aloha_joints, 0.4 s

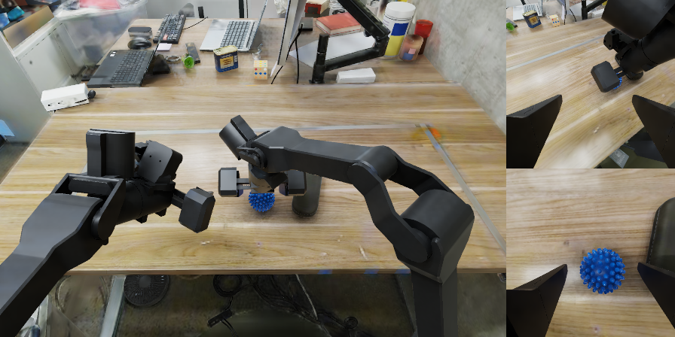R joints 40 116 88 -41 16 36, 387 9 67, 44 1 -90, 1 -100 -1, 86. L joints -10 56 45 -27 18 14, 295 146 194, 68 -43 -59, -53 -85 0, 86. Camera -75 25 632, 69 0 -73, -1 -100 -2
[-0.171, 0.985, 0.789, -0.471, 0.316, 0.238, 1.00, 0.692, 2.021, 1.540, -0.723, 0.277, 0.632, 0.99]

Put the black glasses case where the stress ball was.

[-0.171, 0.985, 0.789, -0.471, 0.316, 0.238, 1.00, 0.655, 1.972, 1.597, -0.819, 0.264, 0.598, 0.99]
